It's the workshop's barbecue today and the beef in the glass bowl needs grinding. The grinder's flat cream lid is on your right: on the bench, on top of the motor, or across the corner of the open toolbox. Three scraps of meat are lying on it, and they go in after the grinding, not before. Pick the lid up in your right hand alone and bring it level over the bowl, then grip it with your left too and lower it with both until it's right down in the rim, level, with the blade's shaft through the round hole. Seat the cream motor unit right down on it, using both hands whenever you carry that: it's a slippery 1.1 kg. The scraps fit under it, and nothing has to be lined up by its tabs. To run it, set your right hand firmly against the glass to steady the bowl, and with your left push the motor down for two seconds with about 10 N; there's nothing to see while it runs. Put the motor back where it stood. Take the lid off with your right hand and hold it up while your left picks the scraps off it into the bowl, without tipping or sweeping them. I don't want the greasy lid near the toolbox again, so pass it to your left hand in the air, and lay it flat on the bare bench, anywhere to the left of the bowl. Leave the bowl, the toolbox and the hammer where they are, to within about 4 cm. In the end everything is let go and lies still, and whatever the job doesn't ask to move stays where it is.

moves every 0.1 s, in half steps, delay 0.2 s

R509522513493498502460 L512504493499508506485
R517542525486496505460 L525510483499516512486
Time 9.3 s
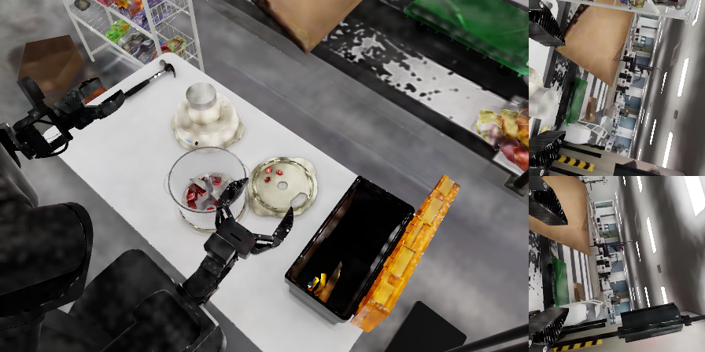C558 R503669353556486581582515445104e412655242 L399677437563501577576478438104e296652334

R528564538478494507460e572506491 L535512476498524518488e456486559
R534578546473492510460e588506495 L543516469497528522495e453484571
R536588554469488509460 L557518461498536526500
R538592555468490511467 L564520458497540530500
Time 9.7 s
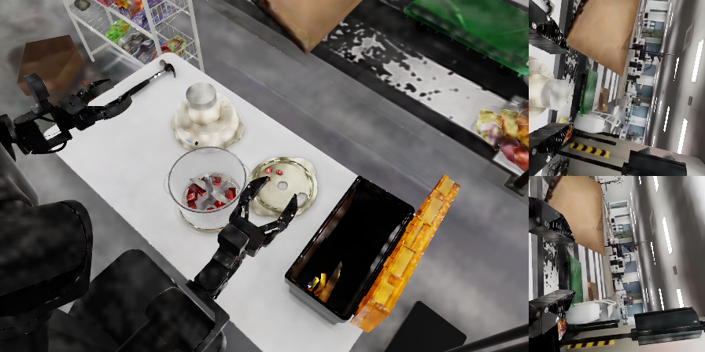C558 R507680358554499584583512446062e420656242 L404680433572510569569484429090e291651341

R542592556468490511481 L565514461499542531500
R542592556469490509492 L565512461499542531500
R542590556469490509500 L565512461499540531500
R539592557468490511500 L567510461499540529500
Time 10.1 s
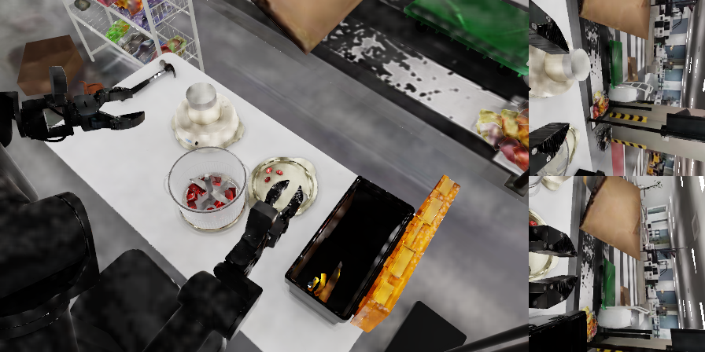C558 R515700369547523585587507450025e436660248 L417686424584530545548495413089e287650359

R541590558468490511500 L569510464500542527500
R541590558468490511500 L568508466500540527500
R540584553471490509500 L561506472498534524500
R537578550471492507500 L556502475499530520500
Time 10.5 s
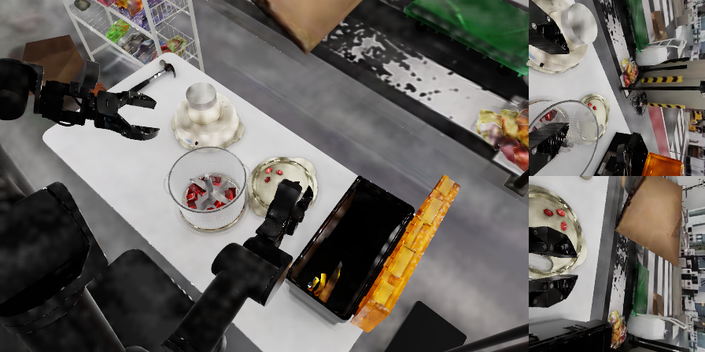C558 R523720380538546580590503455024e451663262 L429691414584551518521500402089e295654380

R530562538478494507500 L543500484500524515500
R521546532484494506500 L534498486500518510500
R513526514491498502500 L518500494500508506500
R502506507 L509496498
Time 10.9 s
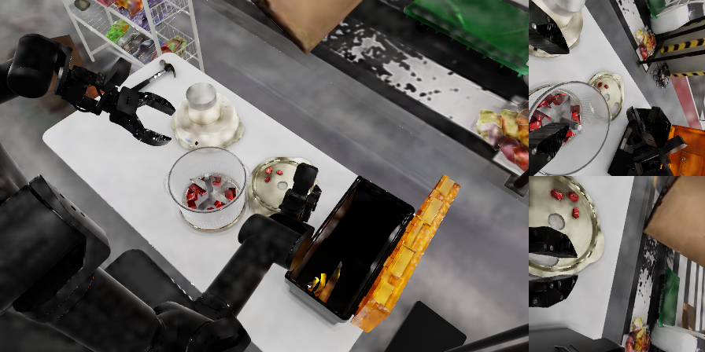C558 R530734389531562572592501460024e462663278 L438693409578563501501500400089e309656395

hold
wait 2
R500522506
R501538513
R497532512
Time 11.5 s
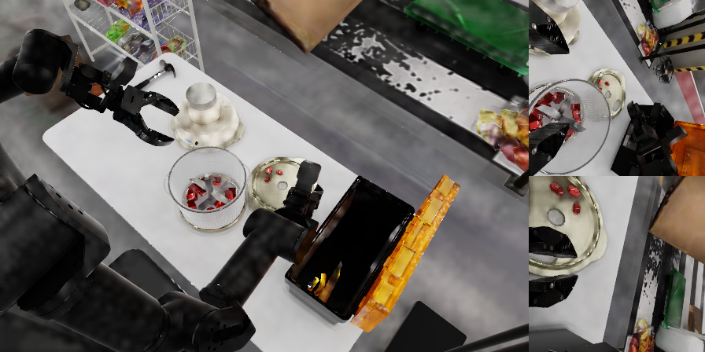C558 R531737390530564571592500461024e464662282 L440693409577564499499500400089e313656398

R502524509
R504522509
R500524508
R500518506
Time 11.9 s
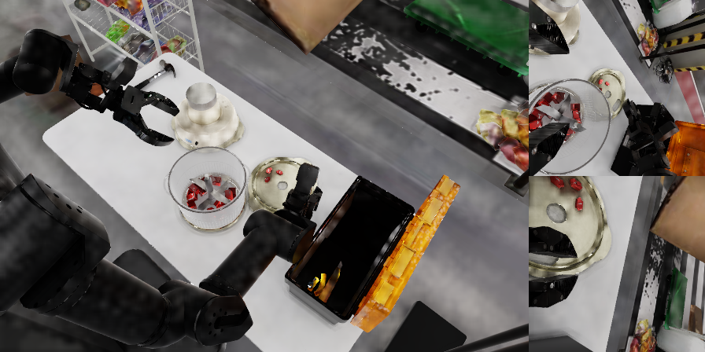C558 R531743392530564571592500461024e463662287 L440693409577564499499500400089e313656398

R501514504
R501512504
R499510504
R500510502
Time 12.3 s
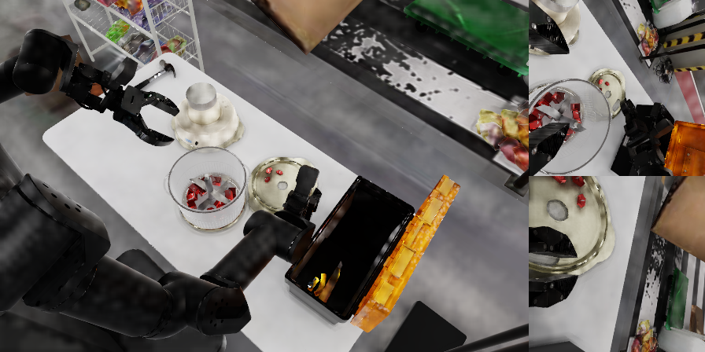C558 R531747393530564571592500461024e463662291 L440693409577564499499500400089e313656398

R500512502
R500510502
R500506502
R499506498
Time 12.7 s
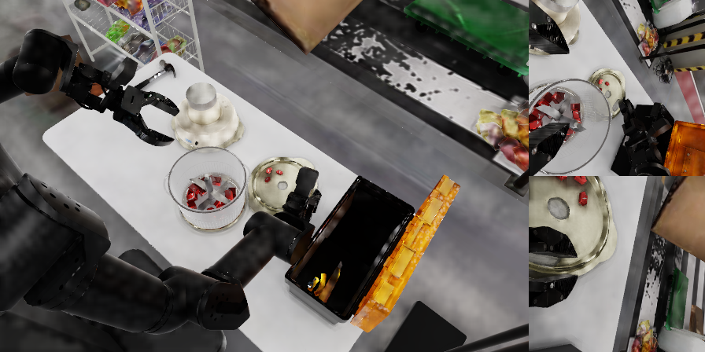C558 R531749394531564571592500461024e463662293 L440693409577564499499500400089e313656398

R497506497498498501476
R497506497498498501476
R495506497498500501484
R497506495498500501494
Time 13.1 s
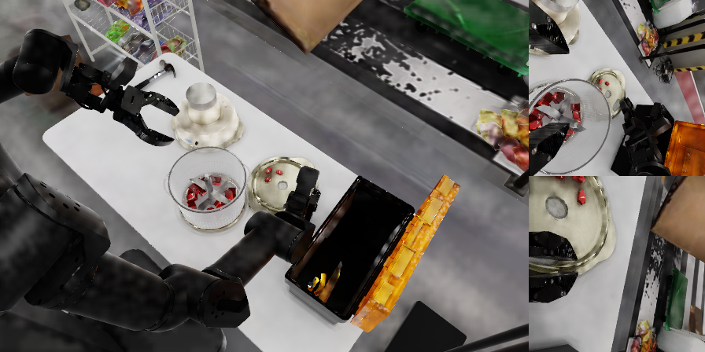C558 R532749394530563571592500461011e463662294 L440693409577564499499500400089e313656398

R497506497500500500494
R497506497500500500494
R497506495
R497506495
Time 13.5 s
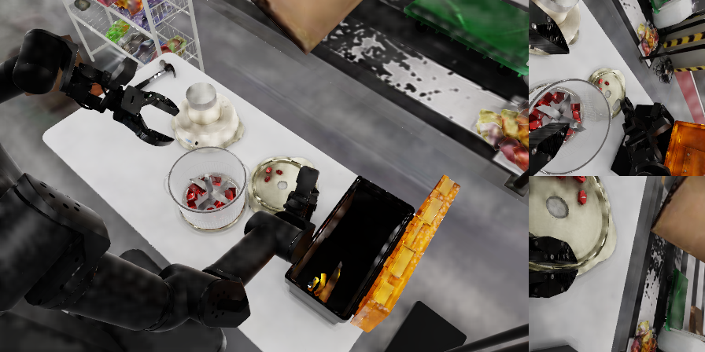C558 R532749394530563571592500461006e464662294 L440693409577564499499500400089e313656398

R497506497
R497506497
R497504495
R497504495
R497492497
R499478498
R520458503
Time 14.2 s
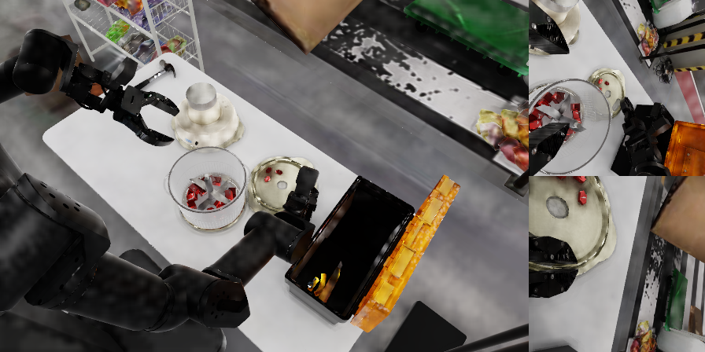C558 R531749394530564571592500461006e464662293 L440693409577564499499500400089e313656398

R540438512502502500494
R552416521
R553404528507502498494
R540388522507502498494
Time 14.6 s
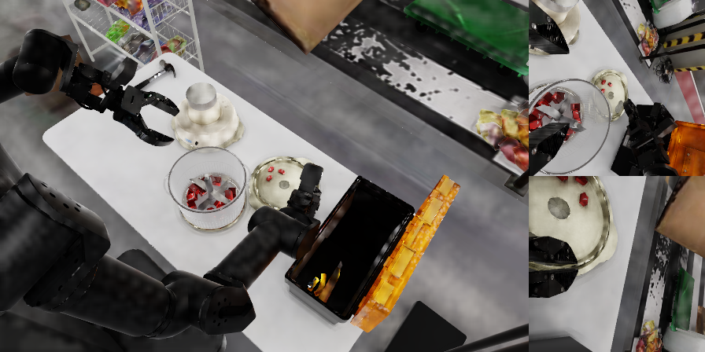C558 R534744393529567569592501461006e466661290 L440693409577564499499500400089e313656398

R527376517506500500494
R519364515507500498494
R510362511505500497494
R464392503505496495494
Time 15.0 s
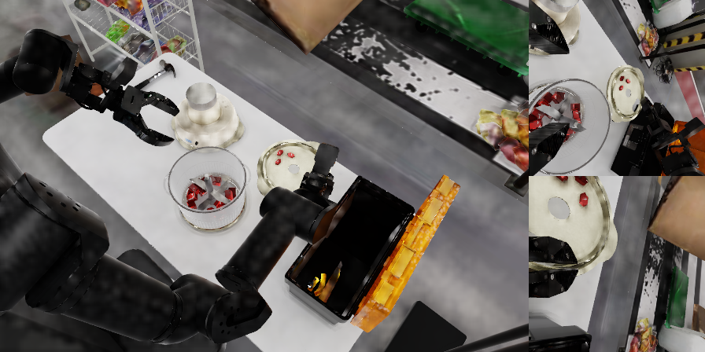C558 R539724395529566569591502460006e470658287 L440693409577564499499500400089e313656398

R425424494505492495494
R390470485502490499494
R390482485503490497494
R385490484504490499494
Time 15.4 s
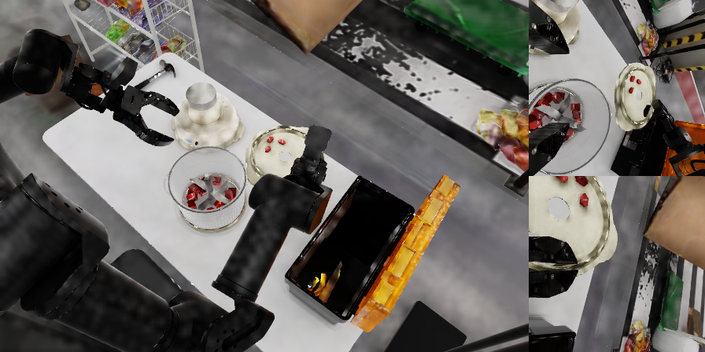C558 R529708393527565571593502463006e469658279 L440693409577564499499500400089e313656398

R385492484504490501494
R385492484502490500494
R385490484502490499494
R388490486504490499494
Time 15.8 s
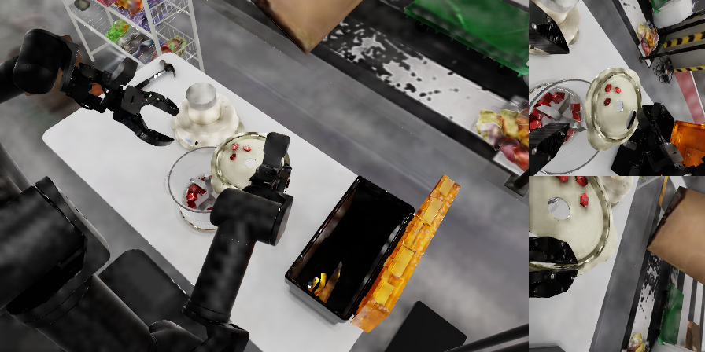C558 R505709389523565572595502469006e459662268 L440693409577564499499500400089e313656398

R396494488504492499494
R419490492502494499494
R435490496502494500494
R471488501
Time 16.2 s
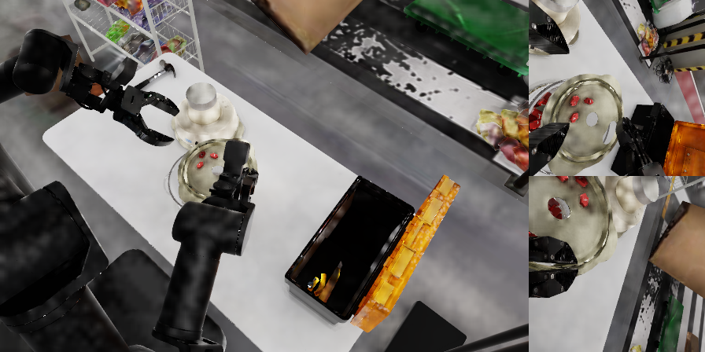C558 R484709385519565573597501474006e450663260 L440693409577564499499500400089e313656398

R491488504
R502486507
R504488507
R504488507
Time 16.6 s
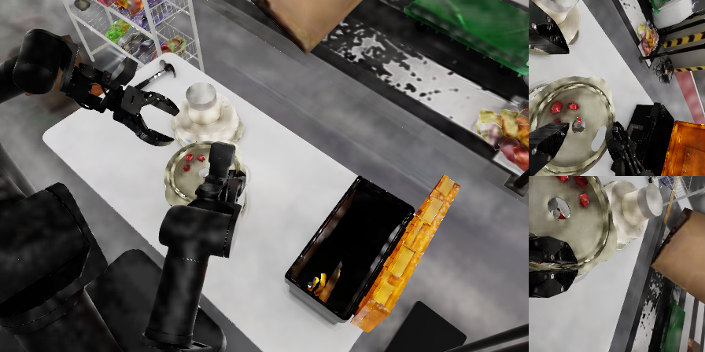C558 R477710384517566574597502476006e448663258 L440693409577564499499500400089e313656398

R504488507
R503490505
R503492505
R503494503
R502496500
hold
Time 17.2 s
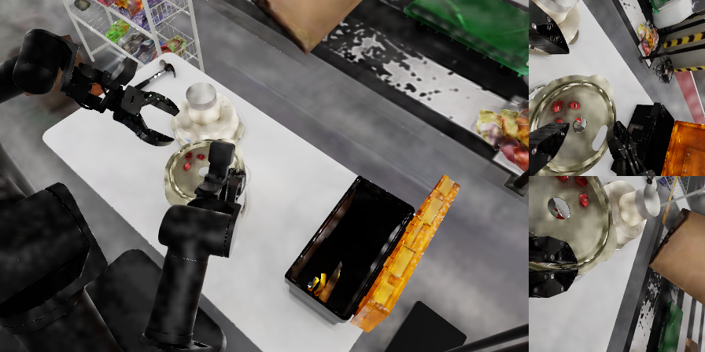C558 R478708384517565574597502476006e448663258 L440693409577564499499500400089e313656398

hold
hold
hold
L520514503500496500460
L540526506500494500460
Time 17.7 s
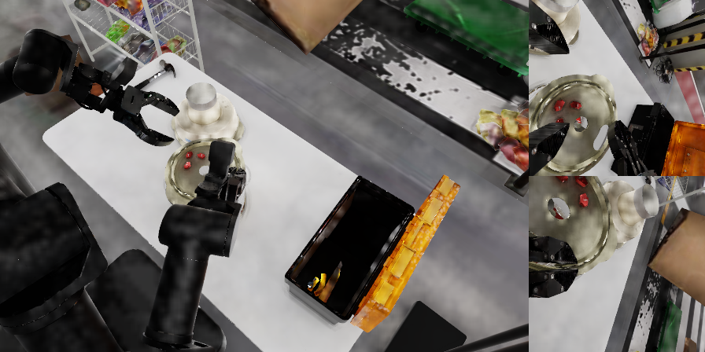C558 R478708384517564575597502476006e448663258 L440693409577564499499500400089e314657398

L548532506500492500460
L548530508502492499460
L531518501500496498467
L524516502500496500478
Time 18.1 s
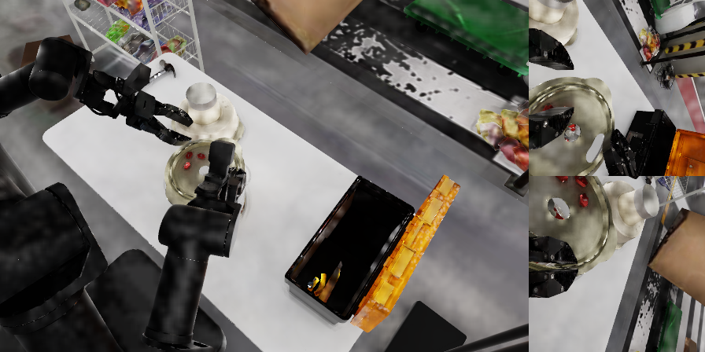C558 R478708384517564575597502476006e448663258 L447699410576564503504501400047e320660396

L527518507502494500490
L528516503
L520512503500498500500
L513512505
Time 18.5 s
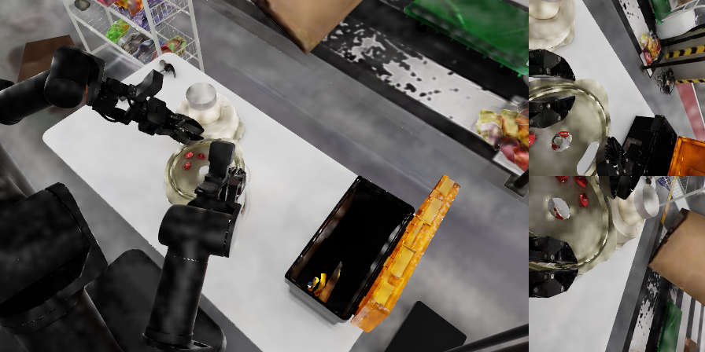C558 R478708384517564575597502476006e448663258 L453703411576564506507501400020e325662395

L510512502
L508512502500498500500
L506508501
L502510500
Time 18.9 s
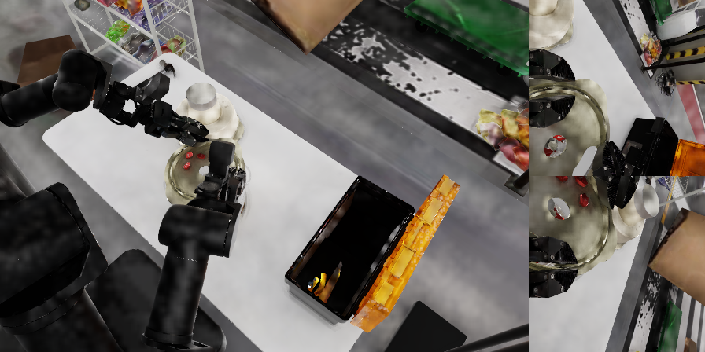C558 R478708384517564575597502476006e448663258 L455705411576565507508501400020e328663394

L500514500
L500514500
L498510500
L498504500
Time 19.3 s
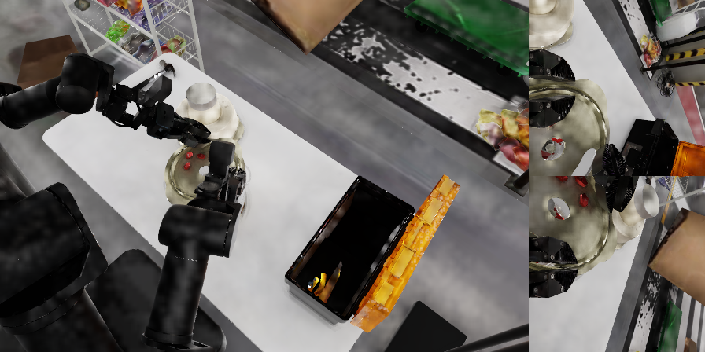C558 R478708384517564575597502476006e448663258 L456707411576564507509501400020e328663394

L498502500500500500480
L498504500500500500480
L498502500500500500488
L498502501502500500495
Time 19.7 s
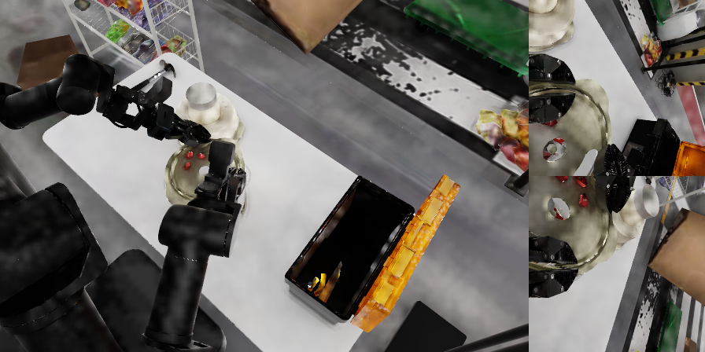C558 R478708384517564575597502476006e448663258 L456707411576564507509501400009e328663393

L500502502502500500495
L500502502500500500495
hold
hold
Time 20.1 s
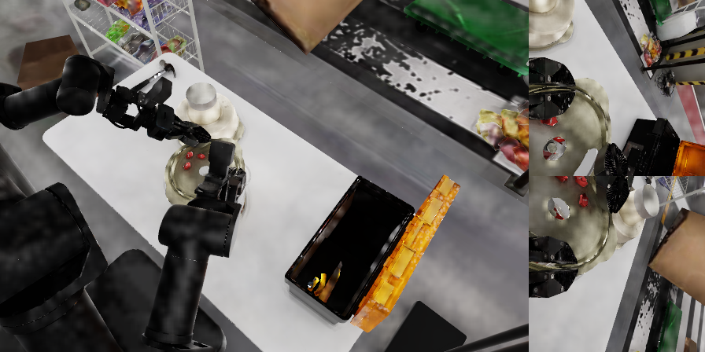C558 R478708384517564574597502476006e448663258 L456708411576564507508501400005e328663393

R501510496502500499494 L499510498502498499495
R501518494503500497494 L500520494
R499526489501500496494 L496526491502500499495
R500520494 L500520494
R497520495 L497518495
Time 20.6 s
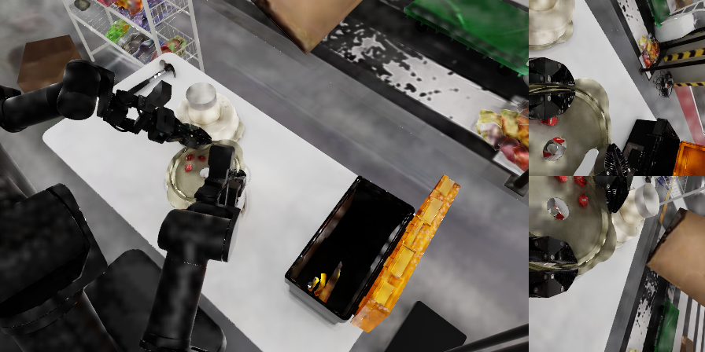C558 R478710384518563576597500476006e447662256 L456709410577563508509502400005e327664392

R499516498 L499514498
R500516498 L499514498
R500518498 L500516498
R499516498 L499514498
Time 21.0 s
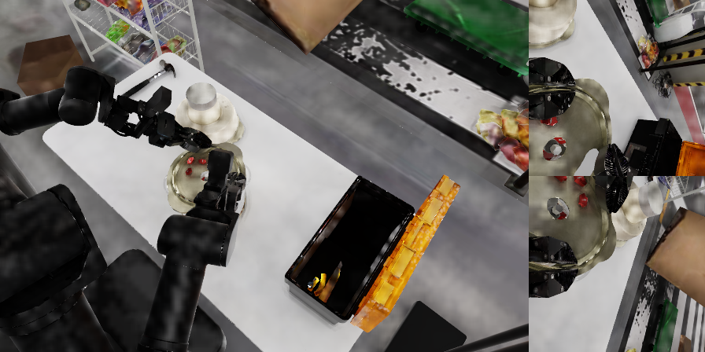C558 R478712383519562576597500476006e447662255 L456712410578562509509503400005e326664391

R499510498 L499510498
R499506498 L499508498
R499506498 L497508497
R499506498 L497508497
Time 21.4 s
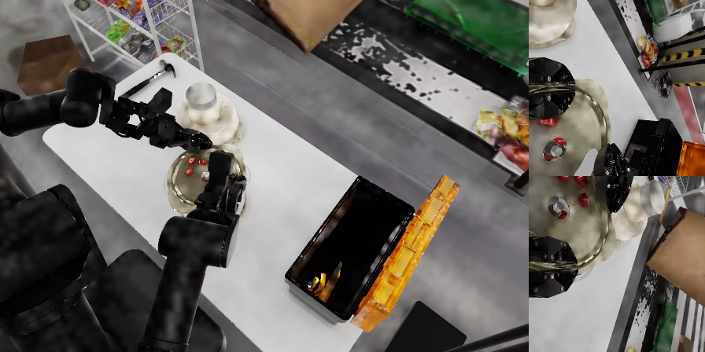C558 R478714383519562576597500476006e447662255 L456713410578562509509503400005e326664391

R499506498 L497508497
R499506498 L497508497
R499504498 L497508497
R499504498 L497508497
R499504498500500500518 L497508497500500500515
R499504498500500500518 L497508497500500500515
R498482501500498500515 L496488499500500502512
R505460503500500500506 L499464504500500502505
R501450535502494499540 L491456518500500494540
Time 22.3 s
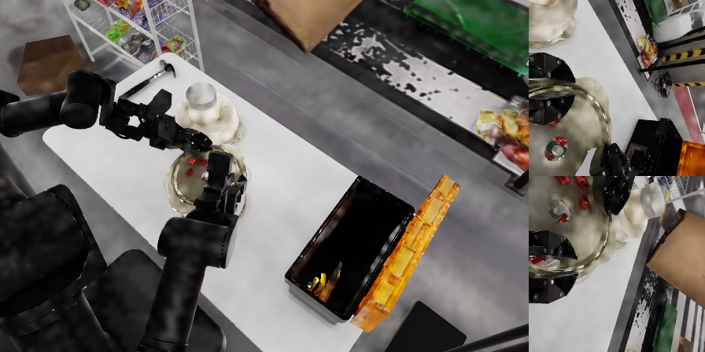C558 R477714383518562576597500477019e447662255 L456714410578562509509503400016e325664391

R491452568505488497540 L480456532501498488540
R476462597504480499537 L449482549501496488540
R468472612504476499519 L436492556500496485540
R466474619504476499509 L425506568500494484540
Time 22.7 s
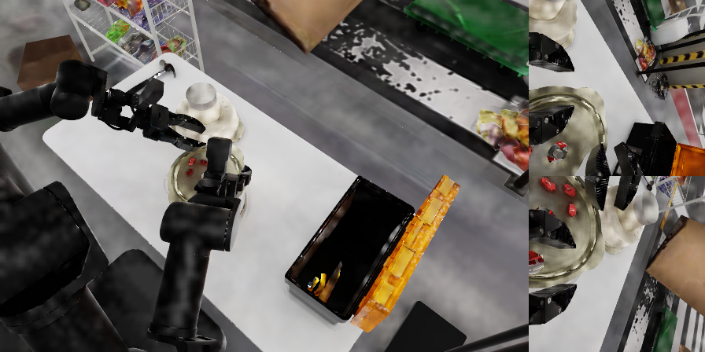C558 R475708391513563576599500483055e451663262 L452707414580559510510503401052e320662392

R460482618504476499500 L426506572499494481534
R456486617504474499500 L435520581500492482520
R453492616504474499500 L447524590501492480509
R451494615506476500534 L467536591501492478500
